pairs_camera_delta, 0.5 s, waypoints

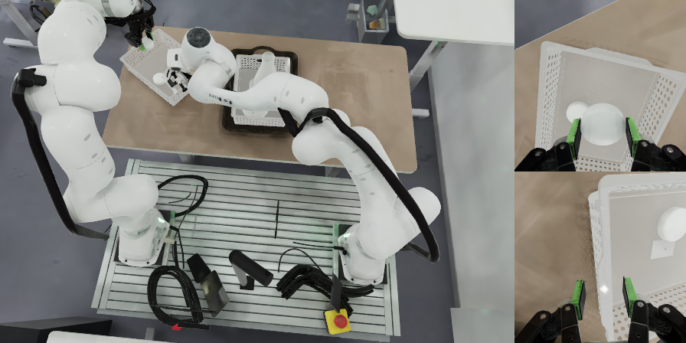R -261 -343 1285, -27 14 95, -71 -69 -10, 43. L -425 -492 1263, -2 37 93, 43 -84 34, 51. Camera 1137, 2 -36 -93

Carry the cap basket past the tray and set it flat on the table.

R: position x=+25 y=-2 z=-75 grip=+1 | L: position x=+5 y=+11 z=+58 rotation rx=+0.2 ry=+0.0 rz=+0.1 grip=-40
